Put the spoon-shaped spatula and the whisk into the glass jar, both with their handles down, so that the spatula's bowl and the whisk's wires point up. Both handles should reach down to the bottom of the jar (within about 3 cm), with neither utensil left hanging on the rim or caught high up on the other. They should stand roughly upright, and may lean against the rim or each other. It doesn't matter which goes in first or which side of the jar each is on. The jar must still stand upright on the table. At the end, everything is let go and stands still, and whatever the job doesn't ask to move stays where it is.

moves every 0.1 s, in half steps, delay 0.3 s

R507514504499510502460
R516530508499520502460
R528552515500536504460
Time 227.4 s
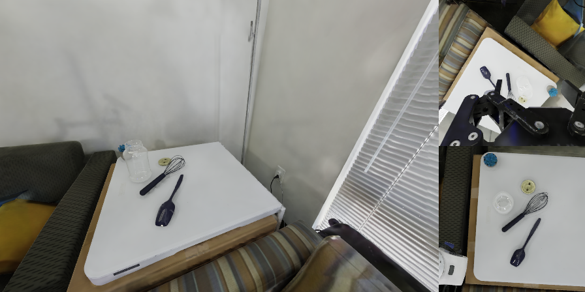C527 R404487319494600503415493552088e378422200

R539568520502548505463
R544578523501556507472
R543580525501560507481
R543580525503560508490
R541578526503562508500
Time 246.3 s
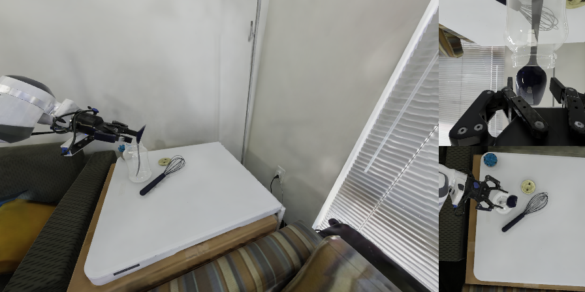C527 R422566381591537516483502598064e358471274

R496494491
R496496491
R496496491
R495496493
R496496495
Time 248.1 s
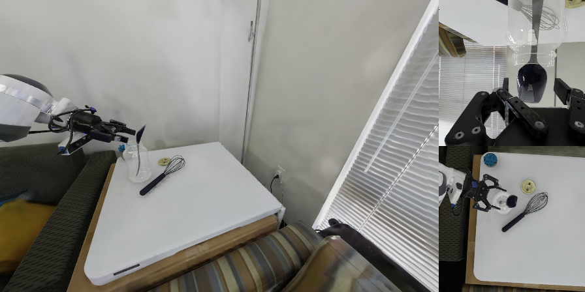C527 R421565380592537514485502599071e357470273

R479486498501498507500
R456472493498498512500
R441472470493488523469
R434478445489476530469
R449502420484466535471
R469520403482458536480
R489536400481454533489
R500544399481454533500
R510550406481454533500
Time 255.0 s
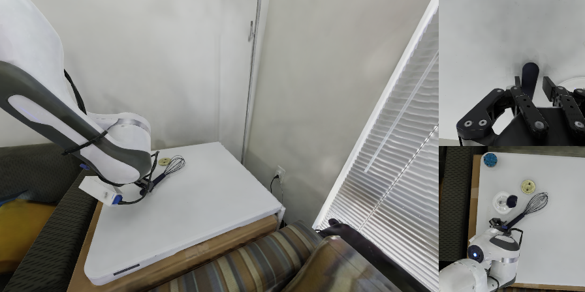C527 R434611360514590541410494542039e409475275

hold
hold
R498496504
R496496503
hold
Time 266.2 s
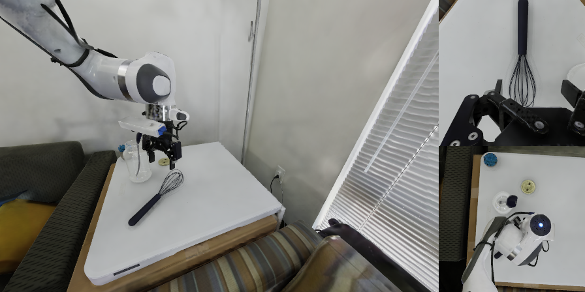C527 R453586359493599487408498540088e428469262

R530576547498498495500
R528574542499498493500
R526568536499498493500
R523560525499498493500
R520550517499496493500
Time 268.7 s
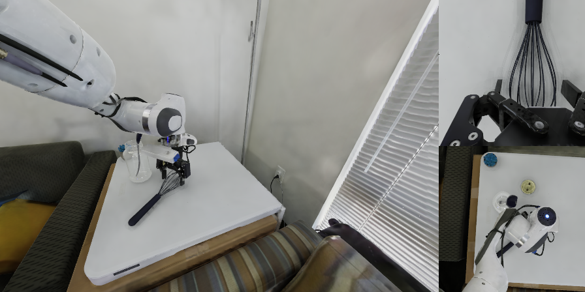C527 R457612369494599486408500539088e426499273

hold
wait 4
R497498496500500500460
R497498496500500500460
R497498496500500500460
R497498496500500500460
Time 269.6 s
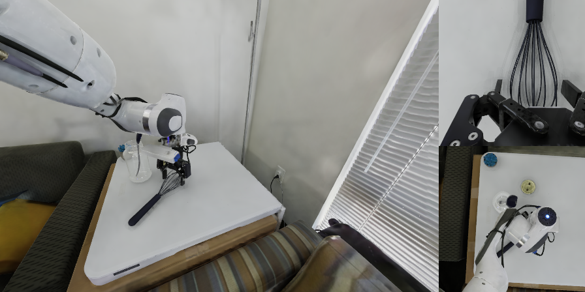C527 R458612369495599487408500539087e426499273

R497498496500500500460
R497498496500500500460
R497498496500500500460
hold
hold
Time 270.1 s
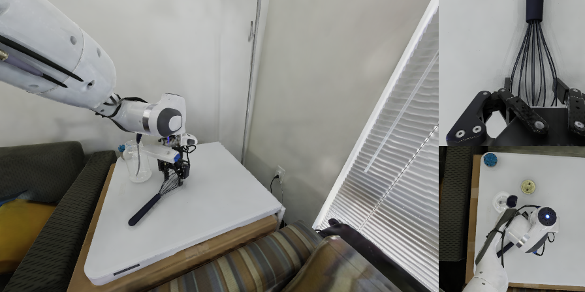C527 R458612369495599487408500539067e426499273

hold
hold
R499474497
R501450498
R502404501505504496490
R503364504509506491490
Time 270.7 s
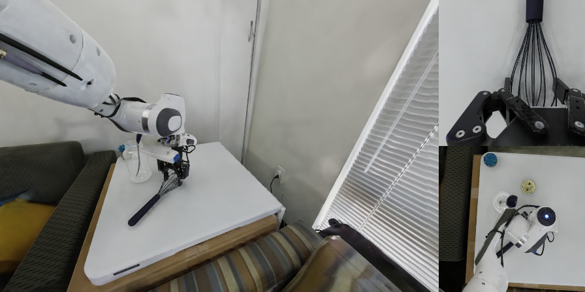C527 R457612369495599487408500539067e426497272

R501336503512508486490
R499324497514508482490
R495324493515510481490
R491330491515510479490
R487336491519510476490e453354442
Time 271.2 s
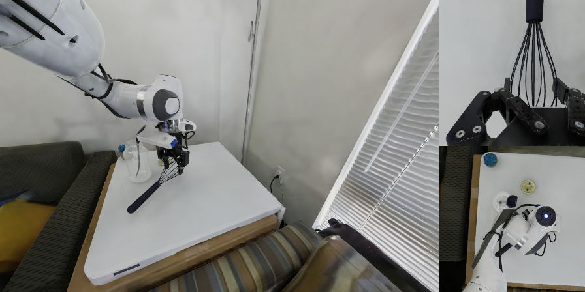C527 R459596372499600493409502541067e427485270

R486338493520512474490e444362442
R483338494524512472490
R482336495525514468490
R477340501528516463490
R470342505529518461490
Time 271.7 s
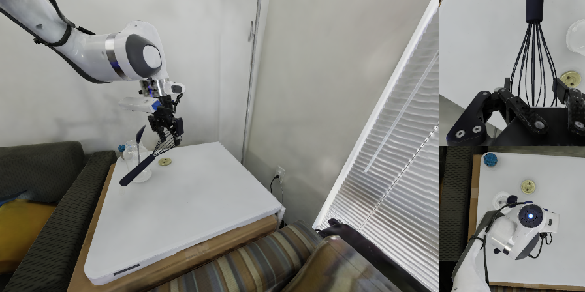C527 R457566374512599505412508548067e422460261

R461354509532518460490
R456364511534518461490
R452380514535518462490
R451392515535518462490
R448408518535518462490
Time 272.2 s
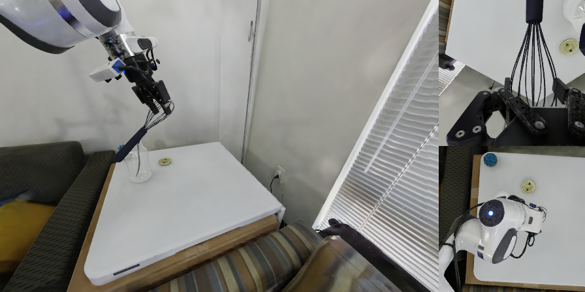C527 R453539376535591521421518558067e409443251

R443416522535516462490
R439428527538516461490
R439434527538518461490
R439444527536520460490
R435450530536520460490
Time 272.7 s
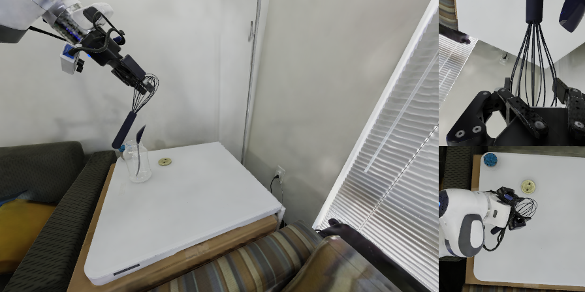C527 R442523378558574534432522570067e397435246

R433458533538520461490
R434466536537518463490
R452476536528514472490
R460484538524512476490
R469486538521510477490
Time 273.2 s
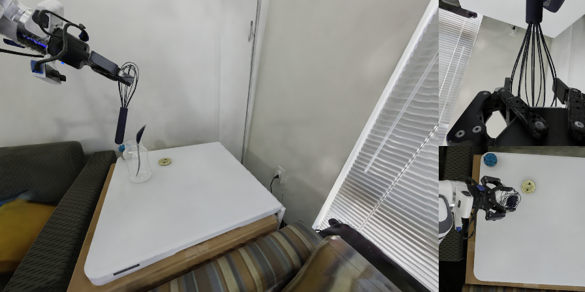C527 R430517380577549540445520581067e389434246

R473484540520510479490
R472486542518510482490
R473484543515508485490
R476484542514508487490
R479484541514508487490
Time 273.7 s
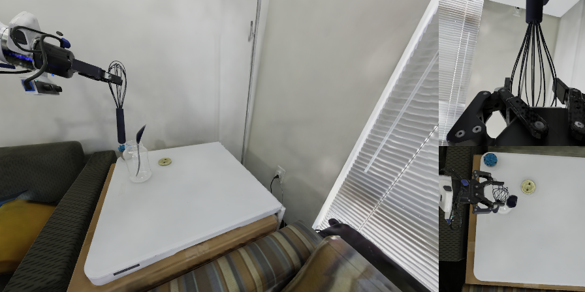C527 R422517380585533541452517586067e384437251

R480484539514508487490
R478486538514506487490
R482486538510506489490
R488484537508504493490
R491482534505504494490
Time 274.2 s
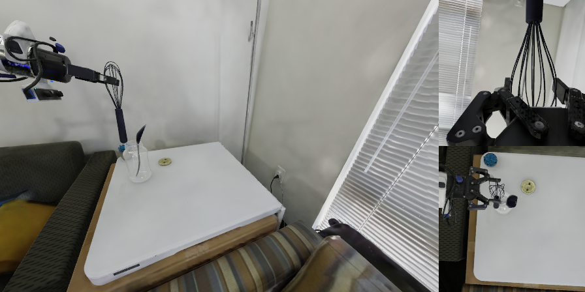C527 R418517381588525540456514589067e382439254

R494480533505504494490
R495480531505504494490
R493482530505504496490
R493484530505502496490
R495484527
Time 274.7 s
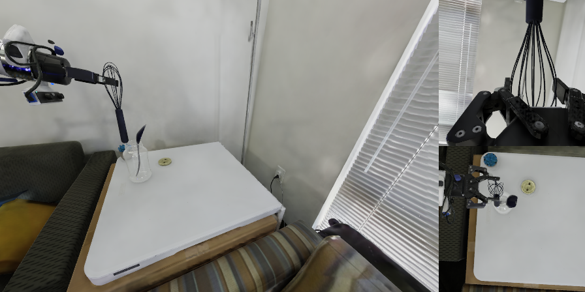C527 R417518382589522540457513589067e381441256

R499484520
R501486512
R503488504
R501492498
R500496496
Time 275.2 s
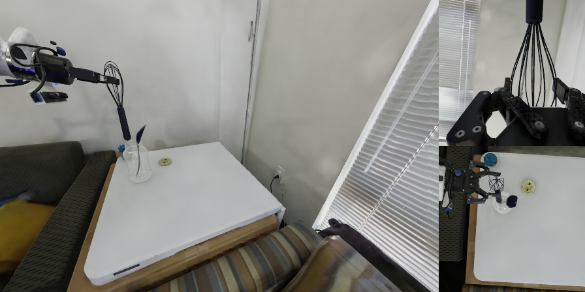C527 R416517386590520539458512590067e380443259

R500500496
R500500496
R500500496
R500500496
R500500496
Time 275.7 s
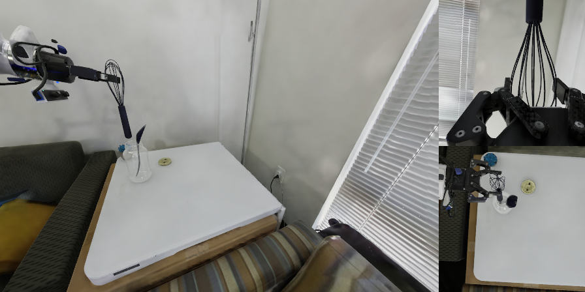C527 R416516387590519539458512590067e380444259

R500500496
R500500496
R500500496
R500500496
R498510490503500499490
R496518487505500496490
R497542485506500497490
R498560486507500495490
R501578489508500497490
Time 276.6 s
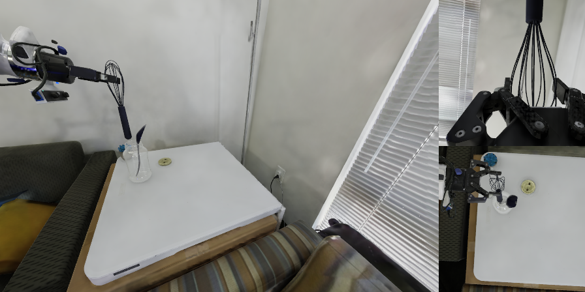C527 R416516386590519539458513590067e380444259

R505590494508502497490
R506594497507502499490
R508598497507502499490
R507596499507502499490
R507594499507502499490
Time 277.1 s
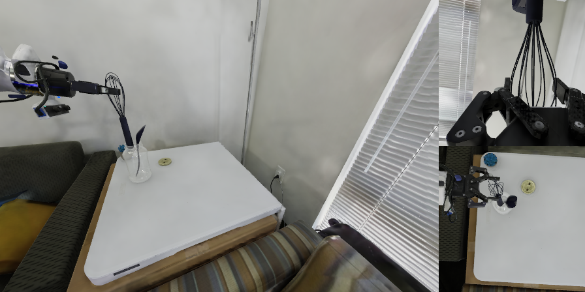C527 R416527383590518540457514589067e380446261

R506590501507502499490
R507580504507502499490
R505566507507502499490
R504554509509502500490
R503544511509502500490
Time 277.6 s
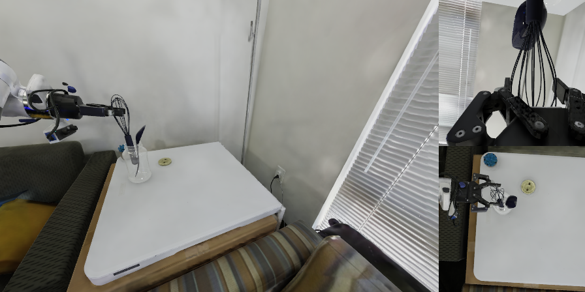C527 R418543381590518540457514589067e380452267

R503538513509502500490
R502534514510502498490
R502530514510502498490
R501528516508502497490
R502528514507502499490
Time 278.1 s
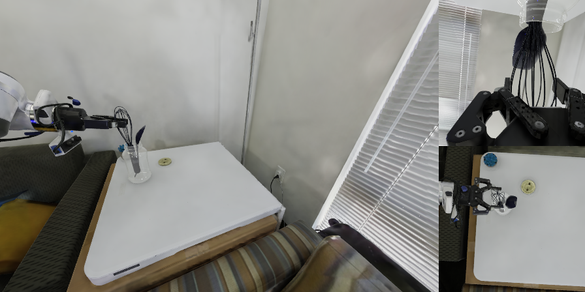C527 R419552380590518540457514589067e380456270

R502526514509502500490
R502524514509502500490
R502518514509502500490
R501514516509502500490
R499510515509502500490
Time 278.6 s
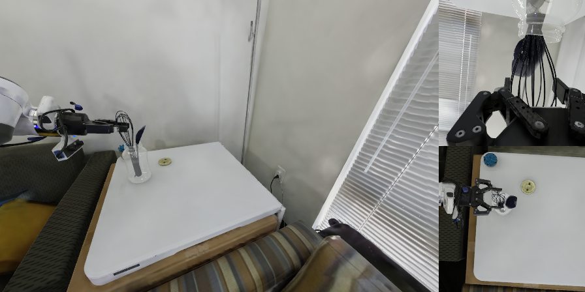C527 R419556380590518540457514589067e380458272

R499510515507502499490
R500510513507502499490
R500510513507502499490
R499510511507502499490
R500508509
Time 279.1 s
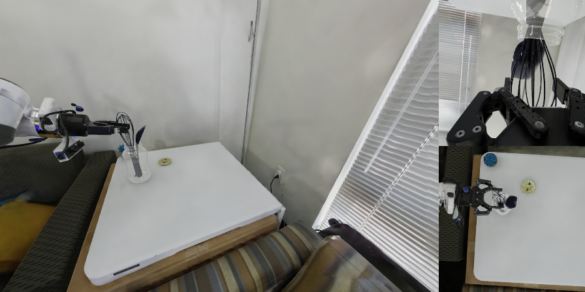C527 R420557380590518540457514589067e380459272

R499504506
hold
hold
R501496498
R501496498
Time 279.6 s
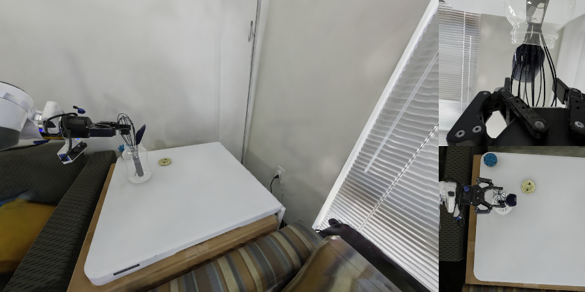C527 R419558381590516540458511590067e379462274

R502498496
R502498496
R502498496
R502498496
R502498496
R502498496
R502498496500500500521
R502498496500500500521
R502498496500500500521
R499498497500500500515
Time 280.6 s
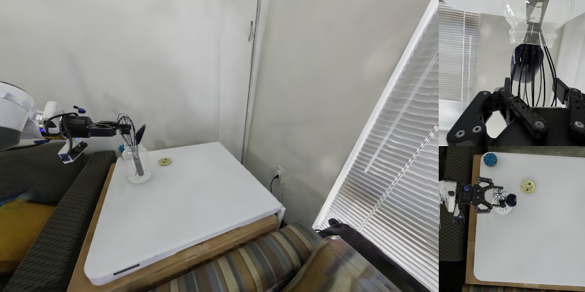C527 R419558382590516540458511590067e379462274

R497500496499500502507
R497500496
R496502495
R496502495
R496502498
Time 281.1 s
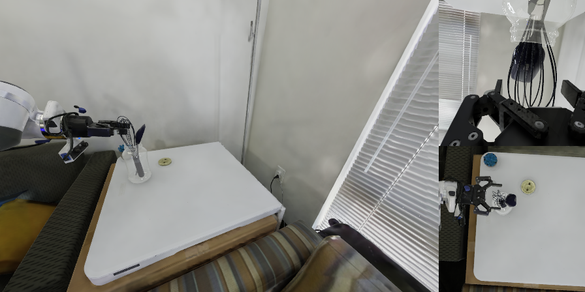C527 R420558382590516540459511590088e379462274

R496502498
R496502500
R497504501
R498502499
R498502499
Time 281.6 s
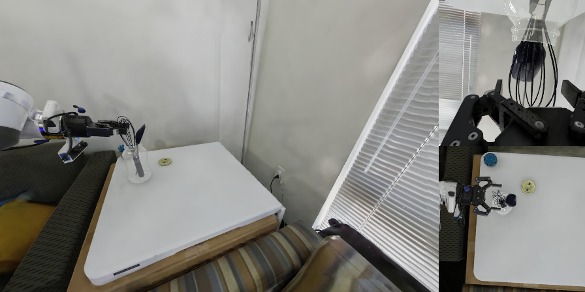C527 R420557381590516540458511590088e379462273

R493496496
R490492493
R464466482494500511500
R441440470489502521500
R432408465484500530500
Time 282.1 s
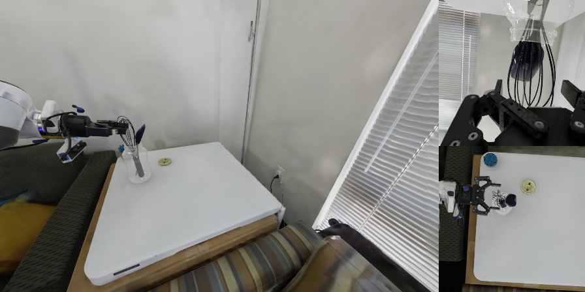C527 R419557382590516540458511590088e379460273

R437380465481500533500
R459386470483498529500
R478404473485498524500
R496448478488498514500
R502484483489498508500
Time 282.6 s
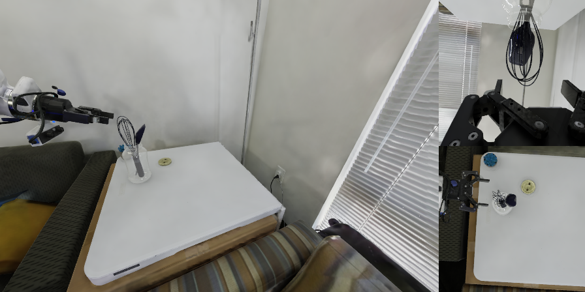C527 R407545378587530538457509590088e379451266

R506508489491500504500
R505518496492500503500
R505516498492500503500
R504512502495500502500
R504508505
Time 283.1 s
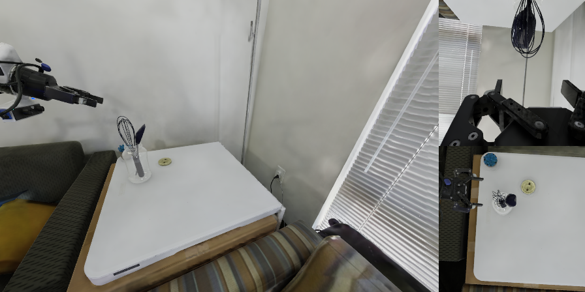C527 R405534375584538538456508589088e380441256

R503506504
R500506504
R499504506
R499504506
R499502506
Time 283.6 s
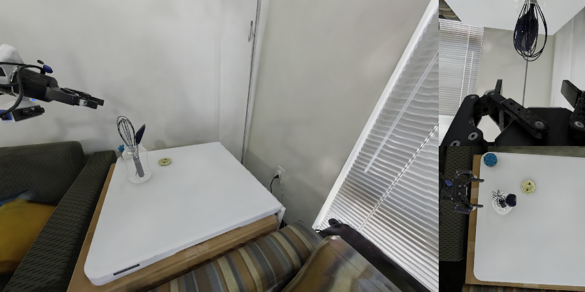C527 R406535375584539537456510589088e381441256

R499500506
R499498506
R500498504
hold
hold
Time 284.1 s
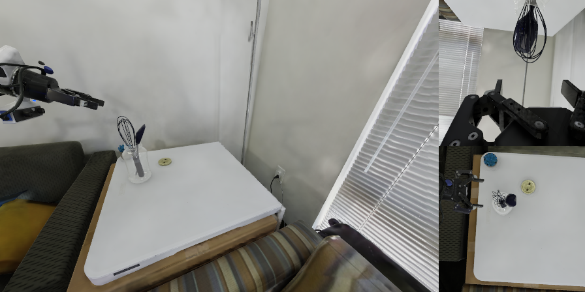C527 R406536375584540537456510589088e381442257

hold
hold
hold
hold
hold
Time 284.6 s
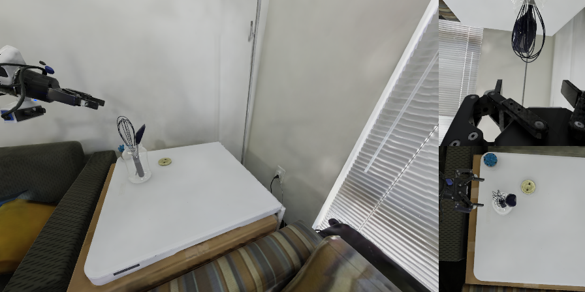C527 R406536376584540537456510589088e381442257

hold
hold
hold
hold
hold
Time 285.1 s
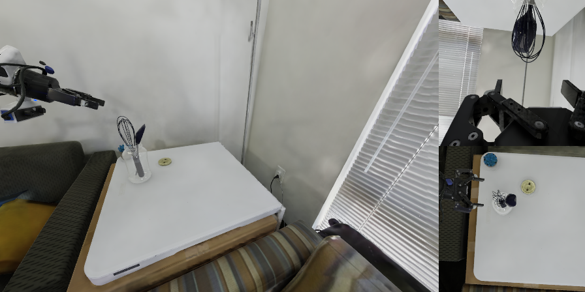C527 R406536376584540537456510589088e381442257

hold
hold
hold
hold
hold
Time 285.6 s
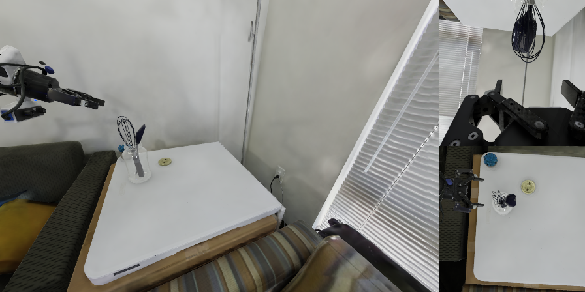C527 R406536376584540537456510589088e381442257

done
